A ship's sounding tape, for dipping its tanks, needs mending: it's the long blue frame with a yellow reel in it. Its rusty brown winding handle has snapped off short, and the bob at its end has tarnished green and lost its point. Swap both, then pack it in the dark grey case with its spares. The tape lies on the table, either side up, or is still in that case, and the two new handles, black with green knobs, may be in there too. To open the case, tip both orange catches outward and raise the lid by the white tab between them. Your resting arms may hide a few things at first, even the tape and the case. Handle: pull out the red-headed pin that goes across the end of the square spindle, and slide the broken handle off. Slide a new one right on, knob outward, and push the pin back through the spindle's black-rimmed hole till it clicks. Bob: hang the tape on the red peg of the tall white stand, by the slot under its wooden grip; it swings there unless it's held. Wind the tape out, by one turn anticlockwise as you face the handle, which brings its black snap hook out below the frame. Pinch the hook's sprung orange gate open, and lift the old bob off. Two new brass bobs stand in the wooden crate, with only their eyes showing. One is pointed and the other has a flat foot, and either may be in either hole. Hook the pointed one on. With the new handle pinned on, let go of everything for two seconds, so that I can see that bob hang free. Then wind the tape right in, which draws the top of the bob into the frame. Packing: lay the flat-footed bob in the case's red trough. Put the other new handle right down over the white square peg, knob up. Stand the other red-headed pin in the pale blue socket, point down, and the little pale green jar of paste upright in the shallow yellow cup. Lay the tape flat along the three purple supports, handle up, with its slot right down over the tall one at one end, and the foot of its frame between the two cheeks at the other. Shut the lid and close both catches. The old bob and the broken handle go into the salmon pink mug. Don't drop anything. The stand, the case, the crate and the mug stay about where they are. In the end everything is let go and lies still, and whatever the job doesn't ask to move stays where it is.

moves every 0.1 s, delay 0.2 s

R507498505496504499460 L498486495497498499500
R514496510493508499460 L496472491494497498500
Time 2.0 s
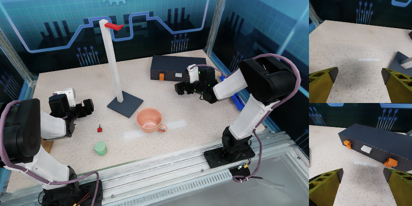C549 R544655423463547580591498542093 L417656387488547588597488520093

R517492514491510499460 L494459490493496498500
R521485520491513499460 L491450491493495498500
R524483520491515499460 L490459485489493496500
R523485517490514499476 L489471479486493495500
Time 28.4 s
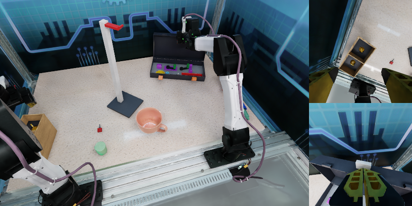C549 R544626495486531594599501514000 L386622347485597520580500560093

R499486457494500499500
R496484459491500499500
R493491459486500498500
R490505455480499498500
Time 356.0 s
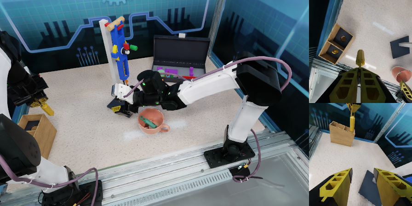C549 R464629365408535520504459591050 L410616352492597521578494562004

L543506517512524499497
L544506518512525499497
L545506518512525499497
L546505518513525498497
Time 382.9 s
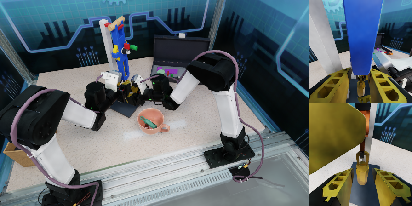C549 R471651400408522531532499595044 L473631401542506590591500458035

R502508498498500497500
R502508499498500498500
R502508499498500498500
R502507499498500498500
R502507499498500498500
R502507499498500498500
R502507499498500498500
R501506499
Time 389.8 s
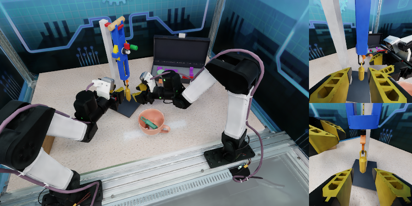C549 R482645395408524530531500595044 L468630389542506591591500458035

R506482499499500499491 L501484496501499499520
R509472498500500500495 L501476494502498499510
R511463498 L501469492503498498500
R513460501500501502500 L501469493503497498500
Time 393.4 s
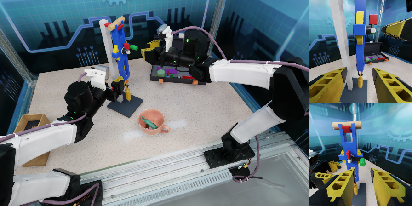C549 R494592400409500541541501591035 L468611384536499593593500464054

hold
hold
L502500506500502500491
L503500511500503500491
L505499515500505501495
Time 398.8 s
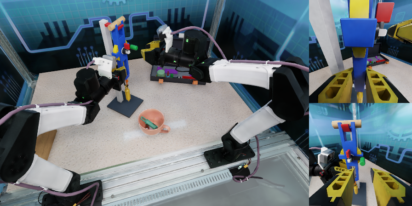C549 R494592400409500541541501591035 L472610397542499591591500458022

hold
R494502501
R489503503500501501500
R485503504
R484501505
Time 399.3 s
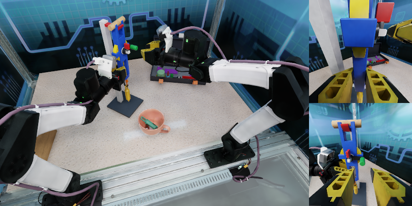C549 R494593401409501541541501591035 L472610397542500591591500458022

R484496504501502503500
R485494504501502503500
R490495502501502503500
R491495502501502502500
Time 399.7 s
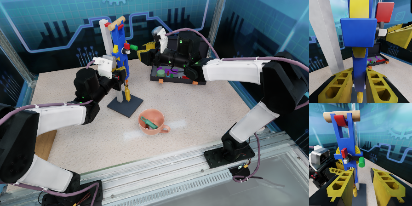C549 R490595403409501542542501591035 L472610397542500591591500458022

R491495502
R491495501
R490497501
R490498501
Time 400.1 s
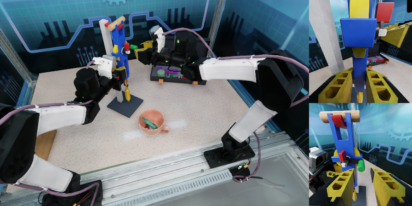C549 R487594405409499542542501591035 L472610397542500591591500458022

R490498501
R493498500
R495497499
R496498498
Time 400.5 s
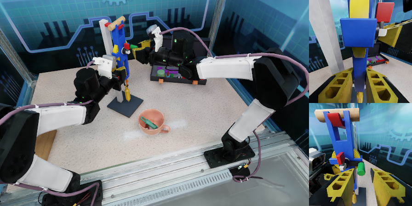C549 R486594405409499543542501591035 L472610397542500591591500458022

R496498498
R496498498
R496498498
R497499499
R498500500
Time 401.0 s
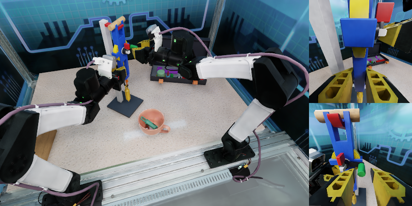C549 R485594405410499543543501590035 L472610397542500591591500458022

hold
hold
hold
hold
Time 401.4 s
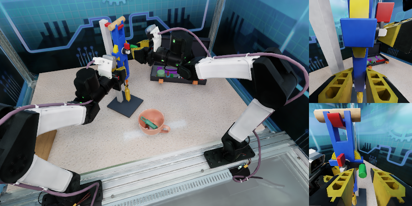C549 R485594405410499543543501590035 L472610397542500591591500458022

R500499499499499501465
R500499499500499501465
R500500500500500500485
R500501500500500500485
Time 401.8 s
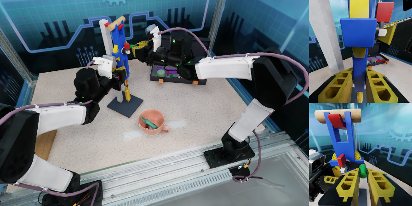C549 R484593405410499543543501590016 L472610397542500591591500458022

R500501500500500500485
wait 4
R500504499
R499508498500502501490
R499513497
R498519496
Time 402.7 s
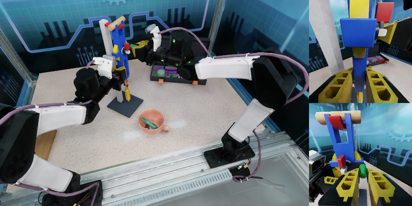C549 R484593405410498543543501590016 L472610397542500591591501458022

R496524492
R495528490
R492529486498499497490
R490533482497498496490
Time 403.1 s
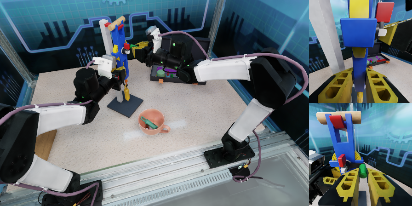C549 R484593405411494546546501589016 L472610398542500591591502458022

R487535478496497495490
R484535473496496494490
R482531469496494494490
R481524465497493495490
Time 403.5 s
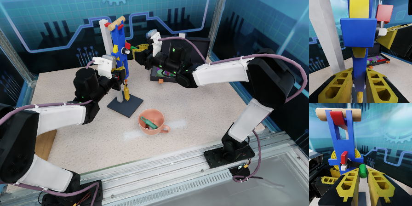C549 R484596404414492550550501586016 L472610398542500591591502458022

R481515464498492497490 L502501499
R481508463499492498490 L502501499
R483499465500492499490 L502501499
R486492468501493500490 L502501499
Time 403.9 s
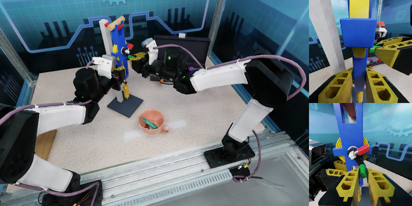C549 R481602399414497551551502586016 L472610398542500591591501458022

R490487473501495500490 L502501499
R492483477501496500490 L502501499
R492478476501495500490 L502501499
R491472473501494500490 L502501499
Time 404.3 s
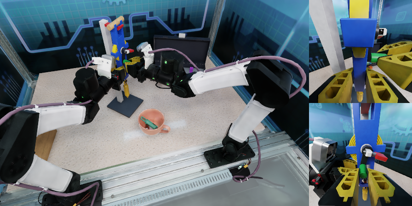C549 R478603394413498550550502587016 L472610398542500591591500458022

R491467473502493501490
R492462475503493502490
R497460485503494503490 L502501499
R502462493503496502490 L502501499
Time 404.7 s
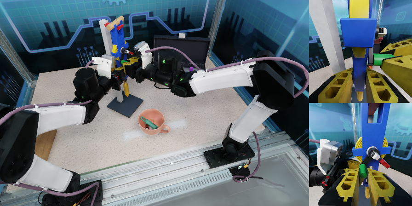C549 R476600390413501549549502587016 L472610398542500591591500458022

R504460498503497503490 L502501499
R507457501503498504490 L503501499
R509456504504498505490 L503501499
R512457508504499505490 L504501498
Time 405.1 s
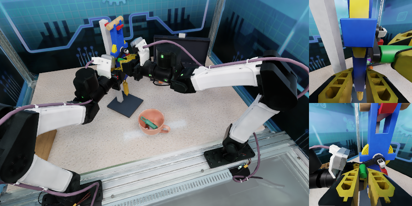C549 R474596387411503546546502589016 L471610398540500592592500460022

R514460513504500505490 L504501498
R516463518503501505490 L503501498
R518470522503503504490 L503501498
R520477525502503503490 L503501498
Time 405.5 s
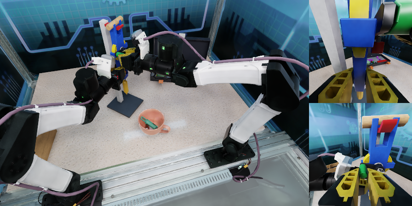C549 R474589387409501541541502591016 L471610398540500592592500460022

R520486526501504501490 L503501498
R520490528501504501490 L504501498
R520497528500505500490 L503501498
R518503527500505499490 L503501499
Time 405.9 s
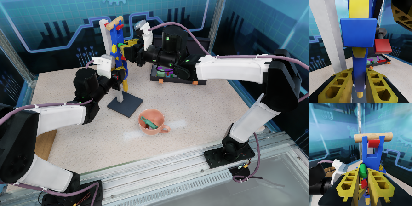C549 R477583392408497540540502592016 L471610398540500592592500460022

R516509526499504499490 L502501499
R515514525499504498490
R512519522499503498490
R511523521499503498490
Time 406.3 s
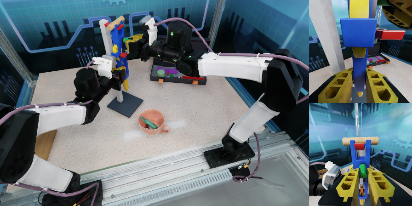C549 R481582397409496541541501591016 L472610398541500591591500459022

R510527519499504499490
R509530516499503498490
R507529513498503498490
R505530510497503497490
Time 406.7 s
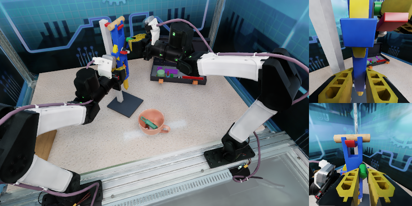C549 R482584401409494542542501591016 L472610398541500591591500459022

R504532509496503496490
R504534509496503495490
R504534509495503495490
R502537508494502494490
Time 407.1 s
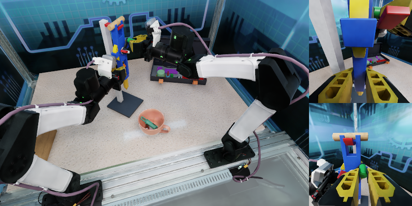C549 R483585402410491542542500591016 L472610398541500591591500459022

R501540508494502493490
R501541507494502493490
R501540507493502492490
R500540507493502492490
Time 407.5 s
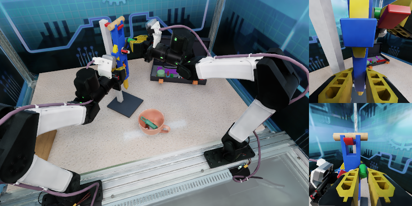C549 R483585402410488542542499591016 L472610398541500591591500459022

R500540507492502491490
R500540507492502491490
R500540507492502491490
R500538506492502491490
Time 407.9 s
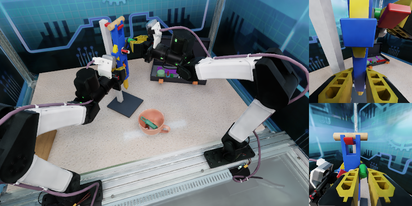C549 R484585402410487542542499591016 L472610398541500591591500459022

R499534503493501492490
R498523499495499494490
R499509498497499496490
R499507498497499497490
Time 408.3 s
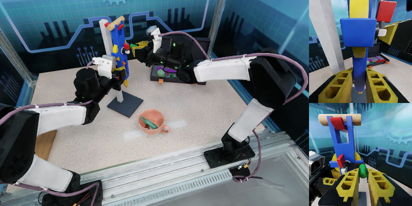C549 R484593405411493546546501589016 L472610398541500591591500459022

R499506498498499497490
R499506498498499497490
R500506498498499497490
R499506498498499497490
R499506499498499498490
R499506499 L498501501
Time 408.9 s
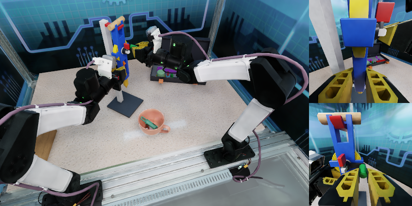C549 R485593405411494546546501589016 L472610397542499591591500458022

R498505499 L498501501
R498505499 L498501501
R498505499 L498501501
R498505499 L498501501
R498504499499499498519 L498501501500499500523
R498502499499499498519 L498501501500499500523
R499502499499499498516 L498500502500498499519
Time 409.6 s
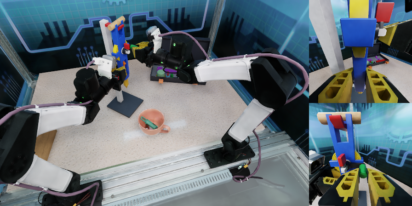C549 R485594405411495546546501589017 L472610397543499590590501457023

R500478498506500506500 L488492507501492497500
R501459498511500512500 L485488508502491496500
R500453499513500514500 L484487509503490496500
R500450499514500515500 L485487508503491496500
